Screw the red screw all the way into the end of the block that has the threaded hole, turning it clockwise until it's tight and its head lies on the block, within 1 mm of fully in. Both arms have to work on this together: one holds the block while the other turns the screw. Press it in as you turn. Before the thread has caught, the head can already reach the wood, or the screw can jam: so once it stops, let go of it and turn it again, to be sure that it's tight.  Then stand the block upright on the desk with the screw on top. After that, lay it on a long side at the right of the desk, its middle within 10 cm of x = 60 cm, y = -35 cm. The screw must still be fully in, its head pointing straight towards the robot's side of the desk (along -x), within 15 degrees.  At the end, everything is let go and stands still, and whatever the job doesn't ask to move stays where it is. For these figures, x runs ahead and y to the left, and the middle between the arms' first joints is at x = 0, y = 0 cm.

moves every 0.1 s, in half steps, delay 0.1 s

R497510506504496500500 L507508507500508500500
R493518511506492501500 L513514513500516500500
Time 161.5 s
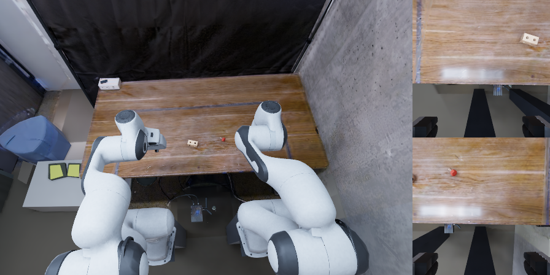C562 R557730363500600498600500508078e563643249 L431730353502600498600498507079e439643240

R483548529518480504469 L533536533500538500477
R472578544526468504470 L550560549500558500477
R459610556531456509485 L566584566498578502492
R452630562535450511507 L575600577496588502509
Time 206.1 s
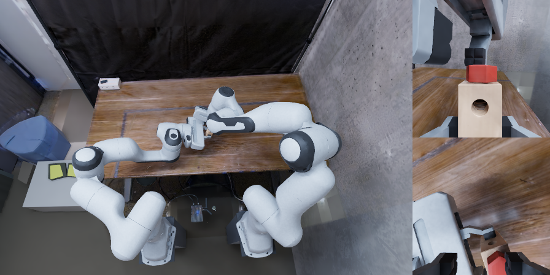C562 R503755402475597498596524484043e581650323 L506769399596526507508494401029e376717327

R531550451521356510500e604566532 L501504494
R531548453521352510500 L503504490
R530546457523350510500 L505502486
R528542460521364510500 L507500485
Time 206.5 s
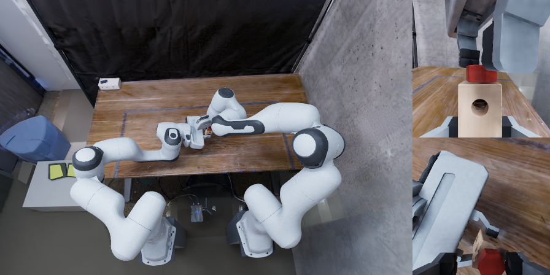C562 R503756401476597497580521557043e591656326 L506769400596526508510494401029e376717327

R517530465519378514500 L503512484
R500500500500500500500 L504518480
R500500500500500500500 L506522474
R500500500498508500500 L508522475498506502490
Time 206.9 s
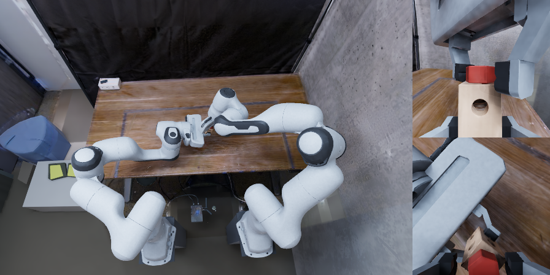C562 R504757402475597497568520571043e595660328 L506766401596525509511495401029e376716327

R498502496 L506526476
R499504490 L497536484
R499506488 L491546489495502506490
R499506488 L489546493
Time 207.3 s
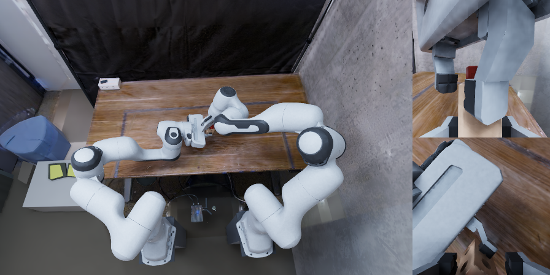C562 R504756403474597498569520570043e595660329 L508764399597524507508495400029e376716327

R499506488 L490536495
R499506488 L494522499
R499504488 L498508504
R501504490 L499502506
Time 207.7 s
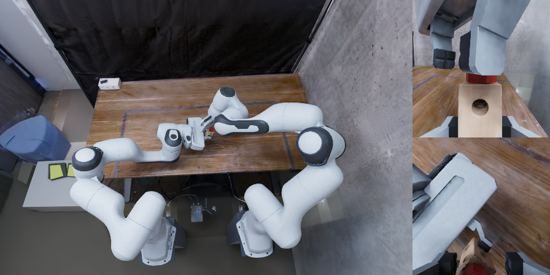C562 R504756403475597497569520569043e595660329 L506769397596526506509492401029e376717327

R501502492 L499500506
R502500496 L500500504
hold
hold
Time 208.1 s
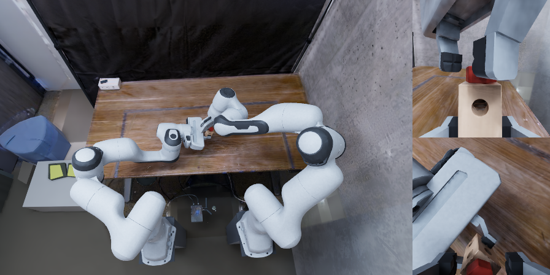C562 R504757402474597496570521569043e595660329 L506769398596526506508493401029e376717327

R504498500
R504498500
R504498500
R504500500
hold
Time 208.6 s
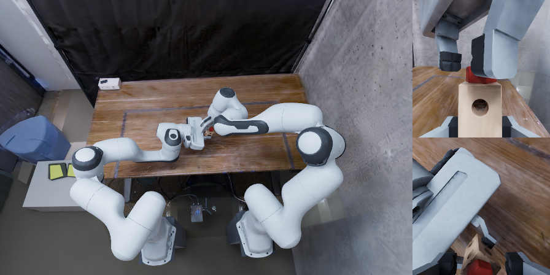C562 R504757402474597497570521568043e595660328 L506769398596526506508494401029e376716327

hold
hold
hold
hold
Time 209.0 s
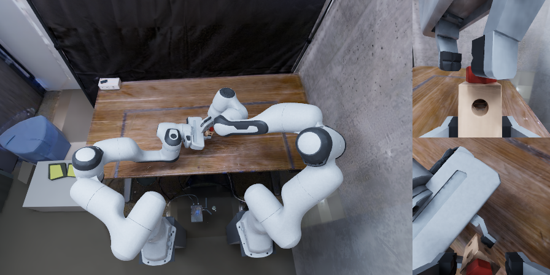C562 R504757402475597497570520568043e595659328 L506769398596526506508494400029e376716327

R502500496500492502506
R503502494502484504506
R505504490501476506500
R507504487501468508500
R505504484501464510500
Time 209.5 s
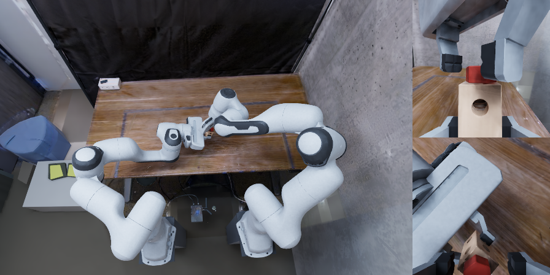C562 R505758401475597497566519573048e595659328 L506769398596526506508494400029e376716327

R503504484501462512500
R501502486505456511500
R499500490507450509500
R497496494509446507500
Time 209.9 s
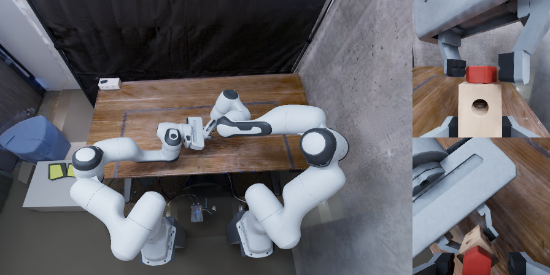C562 R506759399473596494551519584048e598661328 L506769398596526506508494400029e376716327

R496496498511444507500
R496494500513444507500
R498494502513446507500
R498494504513446507500
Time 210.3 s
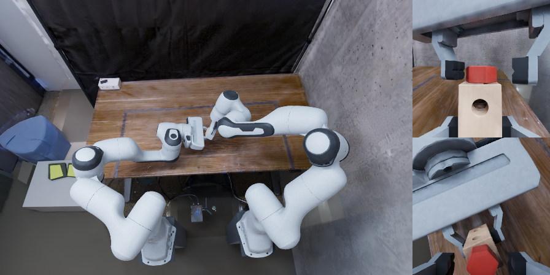C562 R506759398472596493528514595048e602664329 L506769398596526506508494400029e376716327

R500494504513446507500
R499494506513446507500
R499494506514446505500
R499492508514444505500
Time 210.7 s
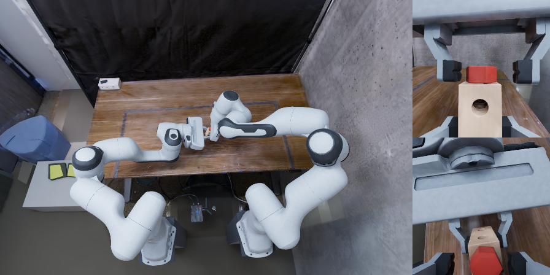C562 R506759398472596493502508600048e605667329 L506769398596526506508494400029e376716327

R499492510514444505500
R501492510512450505500
R501492512512458505500
R501494512508472505500
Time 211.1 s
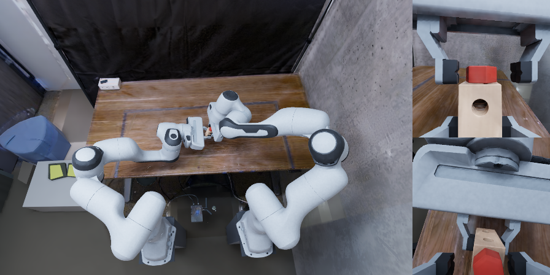C562 R506759397472596493477501597048e607670330 L506769398596526506508494401029e376716327

R503494512504482504500
R503494510502490502500
R503492510502492500500
R503492512502494500500
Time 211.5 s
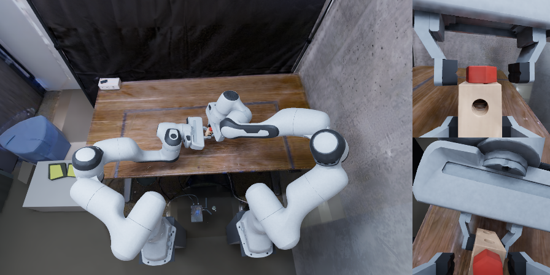C562 R506759397471595492470498595048e608672331 L506769398596526506508494401029e376716327

R503492510
R501494510
R501498506
hold
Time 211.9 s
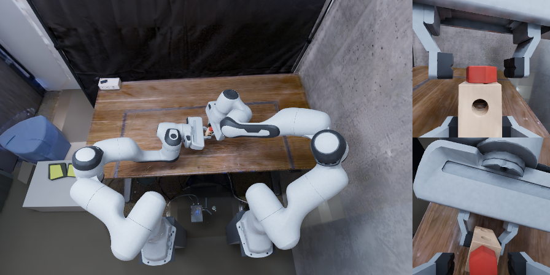C562 R506758399472596493468498595048e609674331 L506769398596526506508494401029e376716327

hold
hold
hold
hold
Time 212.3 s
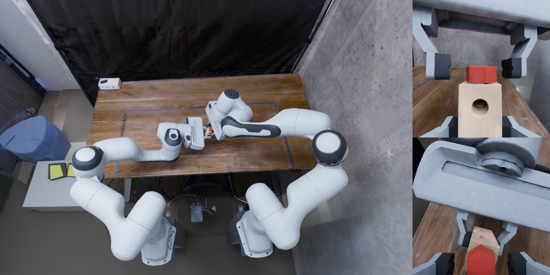C562 R506758399470595492468498595048e611676332 L506769398596526506508494401029e376716327

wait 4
R502502500502492498500
R500504500504486496500
R500502500504488496491
R498502500502492498491
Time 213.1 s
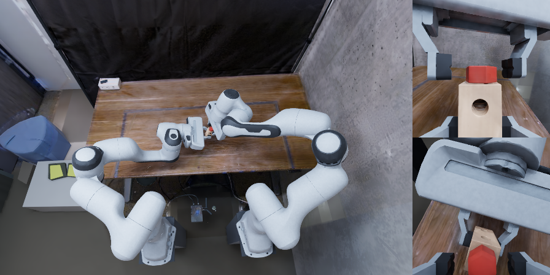C562 R506758399471595492464497593045e611676332 L506769398596526506508494401029e376716327

R498500500502496498483
R498500502502498498483
R498500502502498498483
R498502500500498498486
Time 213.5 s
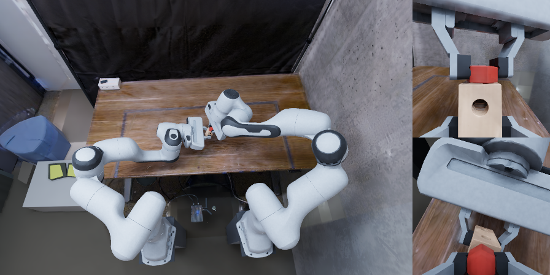C562 R506758399472596492462496593022e611676332 L506769398596526506508494400029e376716327

R498502500500498498491
R498502500500498498491
R496508500498506498491
R494514499496514498490
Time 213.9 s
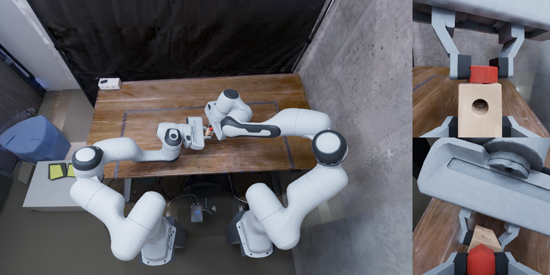C562 R506758399472596492461496592022e611676332 L506769398596526506508494400029e376716327

R492522499490536497490
R490528499484556497490
R490526499480570496490
R492522497476576496490 L504494500
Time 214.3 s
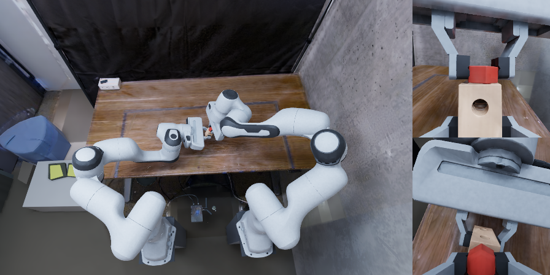C562 R506759399473596493476500597022e609675332 L506770398596527506509493401029e376716327

R494518497476580496490 L506490499
R494516495476580496490 L506490499
R494516495476582494490 L506490499
R496516496476582494490 L506490497
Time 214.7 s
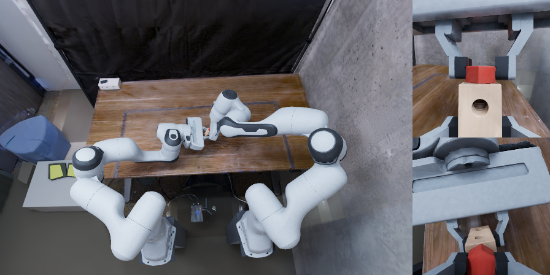C562 R505760399473596493511511599022e606671332 L506771398596527507509493401029e376716327

R500500500500500500490 L506490497
R500500500500500500490 L506490497
R500500500 L504492496
R502502498 L504496496
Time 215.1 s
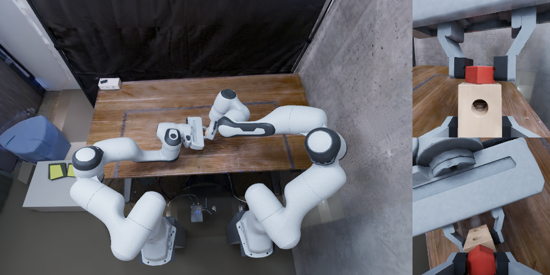C562 R505759399475597493523513597023e603668331 L506770399596527507509494401029e376716327

R502502496 L505498494
R505502494 L505498494
R503502494 L505500494
R503504494 L505502492
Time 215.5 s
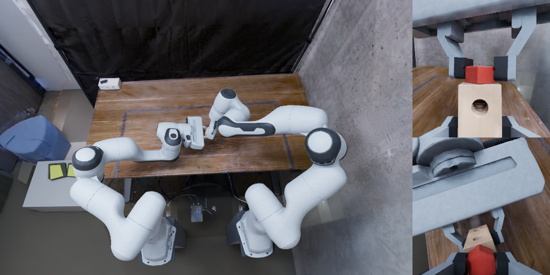C562 R505758400475597494523512597023e603667331 L506769399596527507509494401029e376716327

R503506494e514512501 L503502492
R503506494e514512501 L503502494
R501506494 L503502494
R500506496497502506490 L500502496
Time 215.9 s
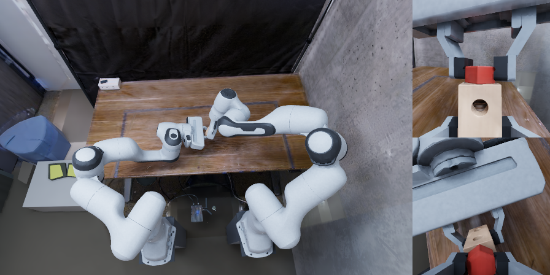C562 R506758399476597494522512597023e603667330 L506769399596526507508494401029e376716327

R500506496497502506490 L500502496
R500506496497502506490 L500502496
R500506496499496506516 L500502496
R500506496499490506516 L500502496
R500508496501488506514 L498504498
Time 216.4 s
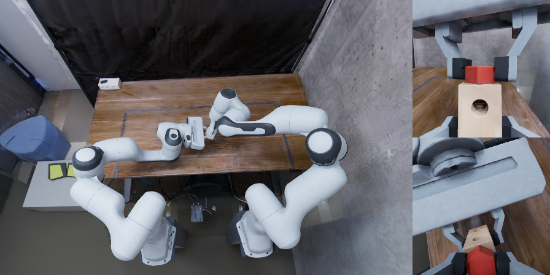C562 R506758399476597493521512597032e603667330 L507769398596526506508494400029e376716327

R497508494501486508500 L491508505
R497508494501486508500 L491508507
R499508494501486508500 L491508507
R499510494499490508500 L491508507
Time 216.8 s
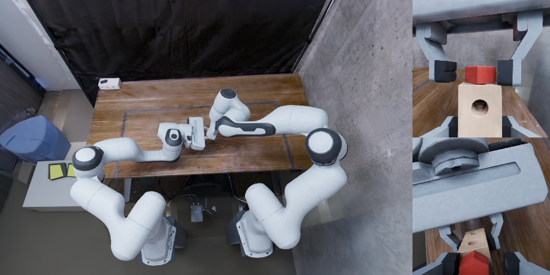C562 R506758399476597494514510599038e604667330 L508768397597525505507494400029e376716327

R499510494497494508500 L491508507
R501510494497498508500 L491508507
R501508494495500506500 L491508507
R501508494495500506500 L491508507
